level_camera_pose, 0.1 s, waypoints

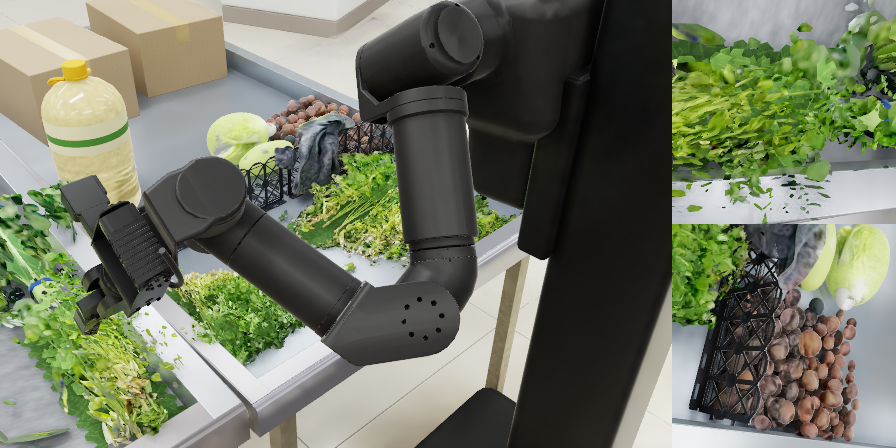R 265 599 1413, -68 61 42, 53 1 85, 108. L -312 632 705, -39 81 44, 74 -1 67, 46. Camera 846, 0 56 83, 100 0 0
R566650603432561542553501585108 L422658426461581544574499567046

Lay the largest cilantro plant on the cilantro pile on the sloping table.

L422654425461581544574499567048
